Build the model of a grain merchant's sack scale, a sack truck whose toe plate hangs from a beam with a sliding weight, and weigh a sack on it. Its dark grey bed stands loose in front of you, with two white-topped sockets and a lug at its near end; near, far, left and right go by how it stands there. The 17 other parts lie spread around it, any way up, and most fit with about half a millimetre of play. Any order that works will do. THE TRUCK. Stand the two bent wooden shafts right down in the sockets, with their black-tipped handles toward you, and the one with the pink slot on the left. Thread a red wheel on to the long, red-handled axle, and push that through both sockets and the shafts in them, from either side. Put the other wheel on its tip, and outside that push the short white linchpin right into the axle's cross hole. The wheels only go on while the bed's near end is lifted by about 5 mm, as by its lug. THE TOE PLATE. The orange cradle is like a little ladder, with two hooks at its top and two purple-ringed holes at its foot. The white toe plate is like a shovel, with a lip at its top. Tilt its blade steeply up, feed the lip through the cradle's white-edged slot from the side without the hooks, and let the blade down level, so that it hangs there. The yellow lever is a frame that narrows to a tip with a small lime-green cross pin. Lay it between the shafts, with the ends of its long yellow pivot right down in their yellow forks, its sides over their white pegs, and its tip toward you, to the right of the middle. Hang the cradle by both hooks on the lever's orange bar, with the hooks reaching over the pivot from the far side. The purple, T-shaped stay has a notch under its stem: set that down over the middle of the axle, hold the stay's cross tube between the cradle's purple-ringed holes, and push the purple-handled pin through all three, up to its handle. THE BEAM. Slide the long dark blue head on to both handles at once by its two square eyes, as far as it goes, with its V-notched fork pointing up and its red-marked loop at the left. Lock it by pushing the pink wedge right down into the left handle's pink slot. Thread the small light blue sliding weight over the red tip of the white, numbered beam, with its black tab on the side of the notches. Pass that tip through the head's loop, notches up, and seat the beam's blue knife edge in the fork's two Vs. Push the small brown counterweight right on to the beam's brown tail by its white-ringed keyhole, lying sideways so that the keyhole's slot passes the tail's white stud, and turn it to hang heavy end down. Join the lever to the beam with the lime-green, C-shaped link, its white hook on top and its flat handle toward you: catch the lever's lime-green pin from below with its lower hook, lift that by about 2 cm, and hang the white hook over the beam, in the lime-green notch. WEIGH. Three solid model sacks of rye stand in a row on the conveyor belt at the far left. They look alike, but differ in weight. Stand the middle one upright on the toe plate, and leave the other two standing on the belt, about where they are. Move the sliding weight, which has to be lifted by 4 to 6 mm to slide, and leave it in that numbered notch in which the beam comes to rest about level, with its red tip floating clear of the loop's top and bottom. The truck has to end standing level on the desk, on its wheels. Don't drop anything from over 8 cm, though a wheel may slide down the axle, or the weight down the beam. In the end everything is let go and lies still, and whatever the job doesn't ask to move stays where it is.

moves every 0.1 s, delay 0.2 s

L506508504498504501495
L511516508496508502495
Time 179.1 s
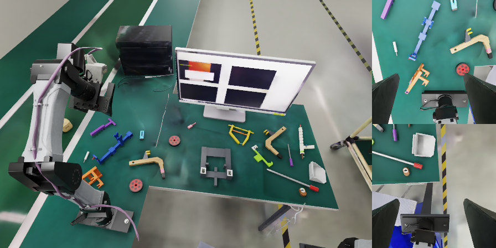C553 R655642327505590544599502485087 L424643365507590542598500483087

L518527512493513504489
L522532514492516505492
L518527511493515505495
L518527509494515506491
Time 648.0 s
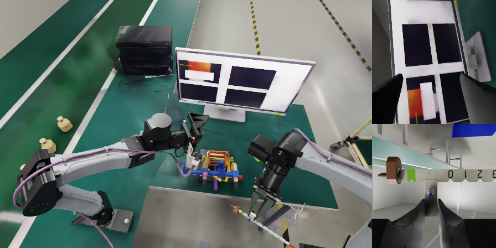C553 R552670285456568441582503443016 L515650361590523536482597484077

L490511527492493503500
L486514529490493505500
L481517536488491506500
L487511526491493503500
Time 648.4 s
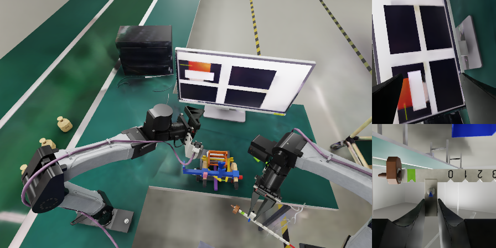C553 R552669285456568441582503443016 L511654369586530541478595476077

L486511524490493503500
L482513526489492504500
L476516533487490504500
L484512524490493502500
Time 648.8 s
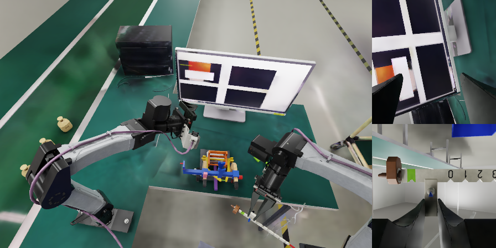C553 R552669285456568441582503443016 L504658379579542545473589464077

L483512522490493502500
L479514522488492503500
L472516528487490503500
L481512521490493502500
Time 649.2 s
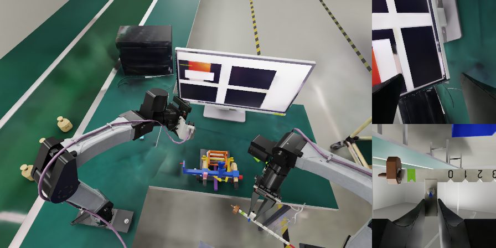C553 R552669285456568441582503443016 L496662387572551548472584453077

L480512518490493501500
L476514518488492501500
L469517522486490502500
L467520521485490502500
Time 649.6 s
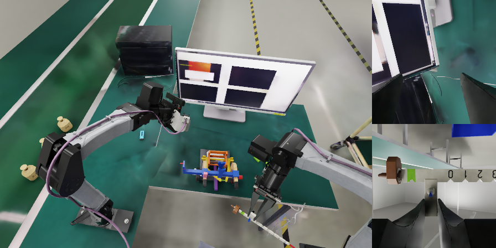C553 R552669285456568441582503443016 L488666393565558548473577443077

L467520519485490501500
L467520517485490501500
L467521514485491500500
L467523512484492499500
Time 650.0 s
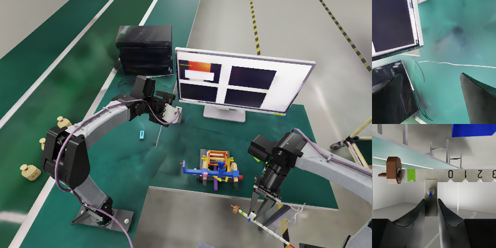C553 R552669285456568441582503443016 L475672399557569546477566429077

L468524510484492499500
L470526507484493498500
L471527504483494497500
L473526502484495496500
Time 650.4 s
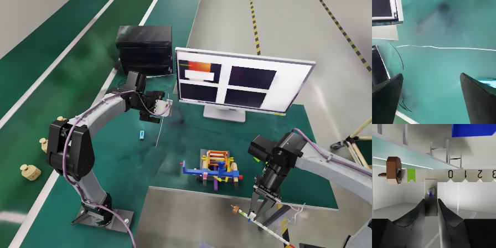C553 R552669285456568441582503443016 L463679402551577539483553417077

L475528500484496495500
L476531497483497493500
L480529496484498493500
L483531493484498491500
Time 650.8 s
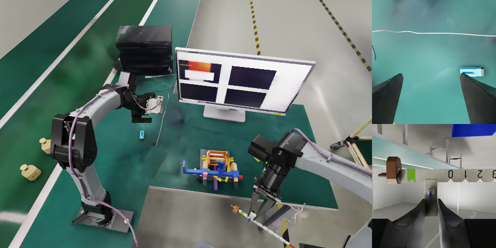C553 R552669285456568441582503443016 L452688401550582528491537407077

L486530491485499490500
L489527491486500490500
L491525491487500489500
L493520493490500489500
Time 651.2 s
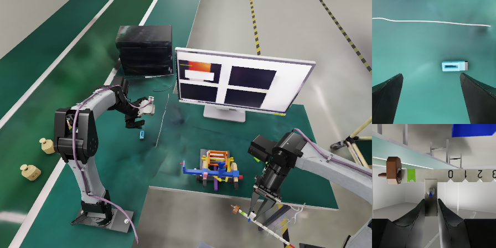C553 R552669285456568441582503443016 L445698398555582515497520402077

L494517494491499490500
L496514495492499491500
L499512496493500493500
L499510497494500493500
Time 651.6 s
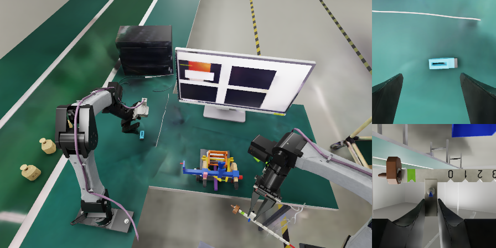C553 R552669285456568441582503443016 L441704396561579508500510401077

L499509497495499494500
L498509497495499494500
L498510495494498494500
L497512494493498493500
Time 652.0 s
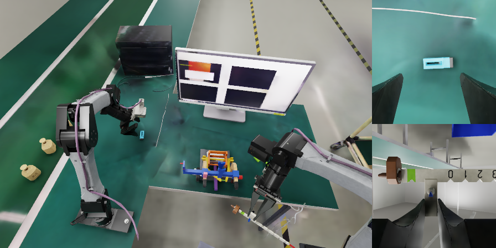C553 R552669285456568441582503443016 L440706395564577506501507400077

L498511495494499494500
L500509496495500495500
L502506498497500497500
L502504499498500497500
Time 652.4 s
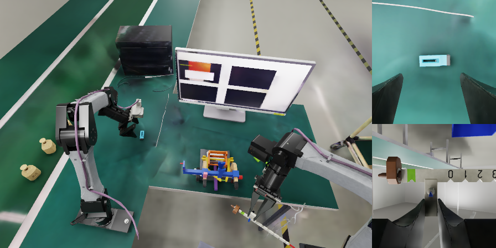C553 R552669285456568441582503443016 L439708393566575504502503400077

L502504499497500497500
L502504499497500497500
L501504500
L500502500
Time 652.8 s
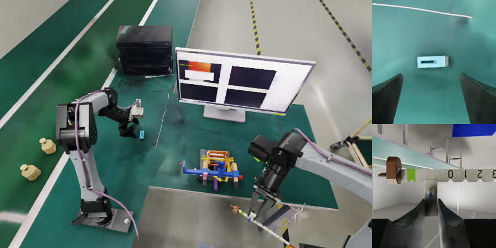C553 R552669285456568441582503443016 L439708393567574502502501400077

hold
hold
hold
hold
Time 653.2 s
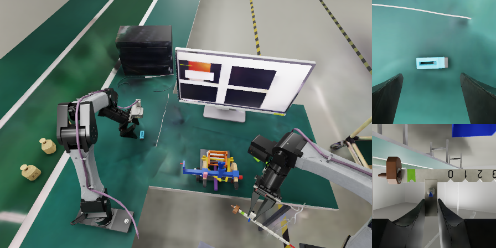C553 R552669285456568441582503443016 L440709393568573502502501400077

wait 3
L503506500
L506512500500499500500
L506512498
L507515493496498499500
L508517491495498499500
L509517491495498499500
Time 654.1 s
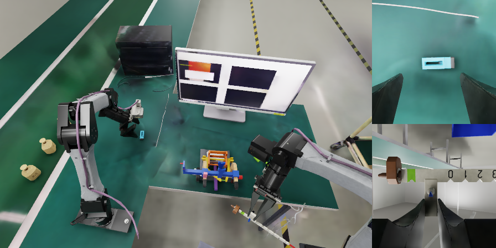C553 R552669285456568441582503443016 L439710395568573505503504400077

L510516490495499499500
L510514491495499499500
L509512491495499499500
L509513490496500499500
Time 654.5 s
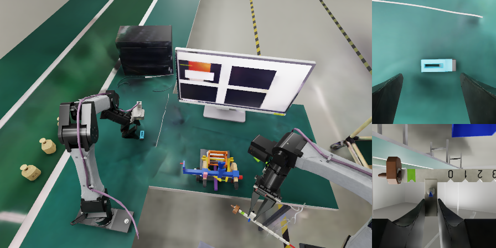C553 R552669285456568441582503443016 L440714395568573505504503400077

L510513491496500499500
L510513491496500499500
L508510491496500499500
L507508490496500499500
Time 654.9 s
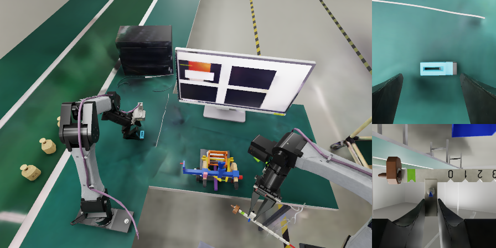C553 R552669285456568441582503443016 L441716395569573505504503400077

L506507491496500500500
L506507491496500500500
L506507491496500500500
L505505492497499500500
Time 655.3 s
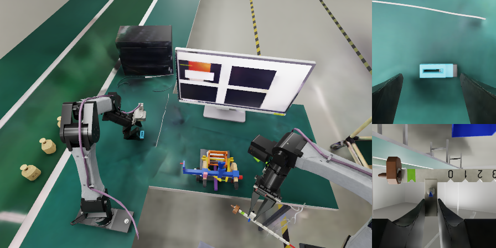C553 R552669285456568441582503443016 L442716395569572504504502400077

L503503496
L501501498
hold
hold
